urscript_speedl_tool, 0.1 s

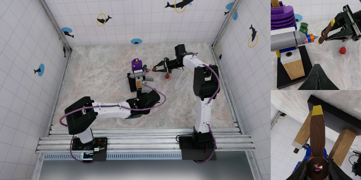R 97 830 623, -90 44 6, 18 48 -86, 27. L 37 766 464, 14 29 95, 99 -1 -14, 0. Camera 945, -4 87 49, 100 4 0

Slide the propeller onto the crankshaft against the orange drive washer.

speedl(in_tool([-0.016, -0.009, 0.017, -0.02, 0.02, 0.12]), a=5) # right
rq_move(200) # right
speedl(in_tool([0.000, 0.000, 0.000, 0.00, 0.00, 0.00]), a=5) # left
rq_move(255) # left
